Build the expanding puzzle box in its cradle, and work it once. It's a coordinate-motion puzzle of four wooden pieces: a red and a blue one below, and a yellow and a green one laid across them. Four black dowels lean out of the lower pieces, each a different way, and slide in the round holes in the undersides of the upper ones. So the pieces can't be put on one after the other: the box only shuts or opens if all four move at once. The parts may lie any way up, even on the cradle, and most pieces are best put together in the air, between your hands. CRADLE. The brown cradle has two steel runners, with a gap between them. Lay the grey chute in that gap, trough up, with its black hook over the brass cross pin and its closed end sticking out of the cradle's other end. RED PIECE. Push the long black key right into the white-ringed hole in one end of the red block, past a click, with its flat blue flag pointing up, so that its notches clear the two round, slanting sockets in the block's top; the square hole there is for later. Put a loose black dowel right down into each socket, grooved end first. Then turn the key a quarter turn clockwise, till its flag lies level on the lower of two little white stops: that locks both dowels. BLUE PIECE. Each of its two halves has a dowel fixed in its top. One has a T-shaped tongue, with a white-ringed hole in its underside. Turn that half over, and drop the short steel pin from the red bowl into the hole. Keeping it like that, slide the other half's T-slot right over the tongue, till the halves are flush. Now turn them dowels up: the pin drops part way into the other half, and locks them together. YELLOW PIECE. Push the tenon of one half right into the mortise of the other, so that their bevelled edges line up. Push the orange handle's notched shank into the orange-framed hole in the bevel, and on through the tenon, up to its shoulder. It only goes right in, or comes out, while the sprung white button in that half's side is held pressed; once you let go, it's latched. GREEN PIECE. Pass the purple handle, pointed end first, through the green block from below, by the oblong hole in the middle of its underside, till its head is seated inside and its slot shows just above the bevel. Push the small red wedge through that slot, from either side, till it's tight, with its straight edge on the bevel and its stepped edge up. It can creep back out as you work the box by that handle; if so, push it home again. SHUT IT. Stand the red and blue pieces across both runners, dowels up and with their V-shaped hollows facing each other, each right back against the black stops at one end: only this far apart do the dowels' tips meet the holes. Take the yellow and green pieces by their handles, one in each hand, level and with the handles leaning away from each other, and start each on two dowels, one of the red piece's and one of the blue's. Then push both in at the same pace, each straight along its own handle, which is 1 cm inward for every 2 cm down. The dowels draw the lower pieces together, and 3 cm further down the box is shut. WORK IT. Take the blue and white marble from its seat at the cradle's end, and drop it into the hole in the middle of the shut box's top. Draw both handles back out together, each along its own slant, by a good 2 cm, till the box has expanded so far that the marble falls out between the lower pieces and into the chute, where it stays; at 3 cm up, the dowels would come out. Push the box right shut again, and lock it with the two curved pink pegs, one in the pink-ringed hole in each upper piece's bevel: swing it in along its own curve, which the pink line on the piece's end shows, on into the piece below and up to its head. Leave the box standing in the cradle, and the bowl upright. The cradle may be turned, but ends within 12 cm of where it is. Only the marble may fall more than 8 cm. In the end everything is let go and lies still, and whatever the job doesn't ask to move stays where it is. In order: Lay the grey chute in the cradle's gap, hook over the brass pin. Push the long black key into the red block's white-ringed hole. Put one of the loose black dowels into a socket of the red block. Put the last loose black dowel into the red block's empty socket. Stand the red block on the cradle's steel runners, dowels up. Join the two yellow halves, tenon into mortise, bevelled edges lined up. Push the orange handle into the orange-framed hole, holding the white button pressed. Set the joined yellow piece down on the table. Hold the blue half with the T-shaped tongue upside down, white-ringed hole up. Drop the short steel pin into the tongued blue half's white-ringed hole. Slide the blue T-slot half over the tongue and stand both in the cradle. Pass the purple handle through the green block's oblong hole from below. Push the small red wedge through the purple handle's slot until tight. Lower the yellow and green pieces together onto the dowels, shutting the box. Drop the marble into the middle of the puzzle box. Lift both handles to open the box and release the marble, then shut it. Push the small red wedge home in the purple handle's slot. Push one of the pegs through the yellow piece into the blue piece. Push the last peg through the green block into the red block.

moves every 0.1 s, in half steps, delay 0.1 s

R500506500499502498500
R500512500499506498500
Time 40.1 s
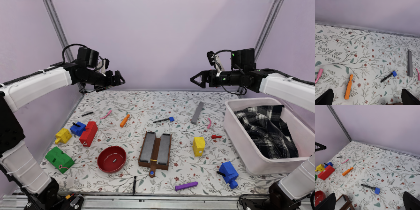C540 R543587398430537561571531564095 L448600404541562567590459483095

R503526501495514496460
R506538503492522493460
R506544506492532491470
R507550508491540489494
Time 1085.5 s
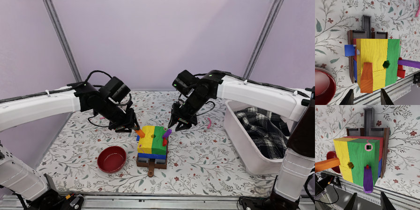C540 R514618352454589503589546493033 L475619349547586520588453493038

L512516505
L512516505
L512514505
L512516505
L512514505
L512514505
L512514505
L512516505
L512514505
L511514503
L508512502
L508512502
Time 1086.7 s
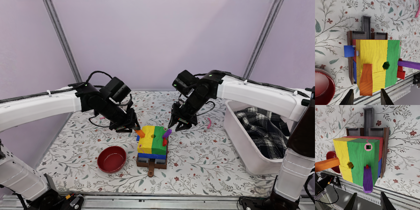C540 R514618352454589503589546493033 L475620349547586520588453493038

L508512502
L507510501
L507510501
L507510501
L507510501
L508510502
L507510501
L505508502
L503506501
L503504501
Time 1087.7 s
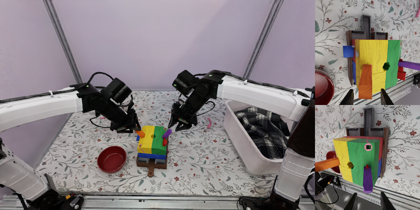C540 R514618352454589503589546493033 L476621349547586520588453493038

L503504501
L503502501
hold
hold
hold
L501504502
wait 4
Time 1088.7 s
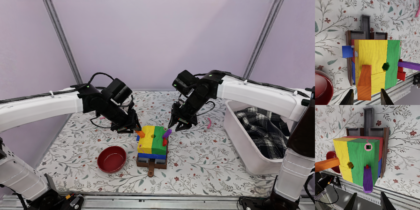C540 R514618352454589503589546493033 L476621349547586520588453493038

R500498500
R500498500501502502500
hold
hold
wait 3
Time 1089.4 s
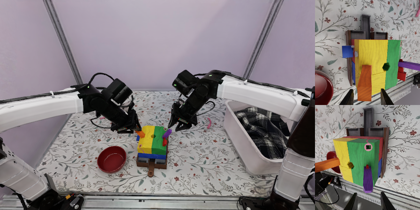C540 R514618352454589503588546492033 L476621349547586520588453493038

R497502499 L501504502
R496504500 L503508505502500499500
R492514498 L508518507503500498500
R490522499 L513528511504500495500
R486534499 L517532514504500495500
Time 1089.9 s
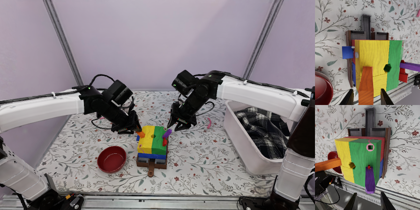C540 R513618352453588503588547493034 L477623349547586520588453493038

R485536502 L520528516506500494500
R486534503502500499500 L520518516506500494500
R487536505 L518510513506500494500
R488536507 L515504510504498495500
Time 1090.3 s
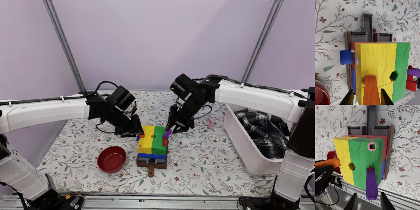C540 R511621351452588503588548493034 L478629351548585520588452492038

R491538508 L512504509
R492534507 L508504507
R495534507 L506504506
R494534506 L505504504
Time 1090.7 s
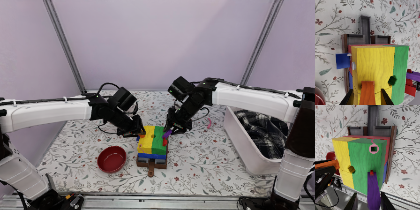C540 R509623351452588504587548494034 L480630351549584522587451492038

R496532505 L505502504
R498530505 L504500503
R500526504
R502522503
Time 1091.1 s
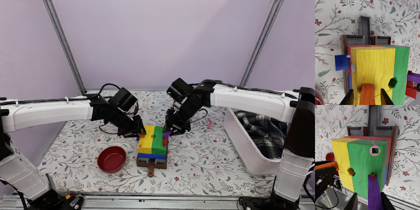C540 R508625351452587504587548494034 L481631352549584522587451492038

R504522503
R504522503
R504522503
R504522503
R504522503
R504520503
R502516503
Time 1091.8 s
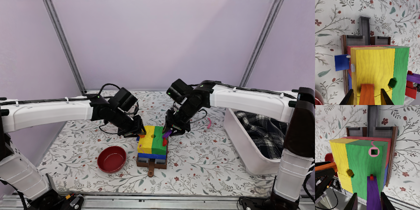C540 R508626351452588504587548494034 L481631352549584522587451492038

R502514503
R501512502
R503510501
R503508501
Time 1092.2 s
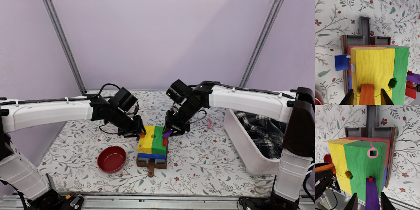C540 R508627352453588504588547493034 L481631352549584522587451492038

R503508501
R503508501
R503508501
R503508501
R501508502
R501508502
R501506502
R501506502
R501506502
R501506502
R503506501
R501506502
R501504502
R501504502
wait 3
R501502502502500499466 L500500500500502500462
R501502502502500499466 L500500500500500500462
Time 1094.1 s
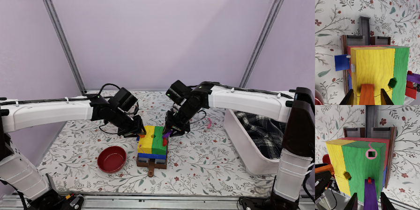C540 R508627352453588504588547493034 L481631352549584522587451492038

R500502500500500500482 L500500500500500500479
R500502500500500500485 L500500500500500500486
R500502500500500500485 L500500500500502500486
R500502500500500500485 L500500500500502500486
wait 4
R502494503501500502490 L500492504
R506486506502502503490 L501486506503500501490
R506486506 L501484506
R506484506 L498482508
R506482503505500504490 L496480509502498499490
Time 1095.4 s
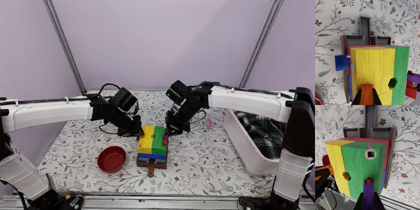C540 R508628352453588504588547493015 L481631352549584522587451492015

R508480502503500505490 L495478507
R509476504503500505490 L495476507
R511474503 L494474506
R511472503 L492472507
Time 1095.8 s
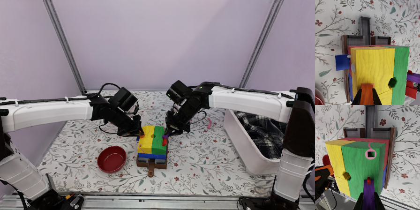C540 R508628352453588504588547493015 L480630352549585522587452492015

R513470502 L491470508
R513466502500500504490 L491468508504500500490
R514464501 L491466508
R516462500 L491464508
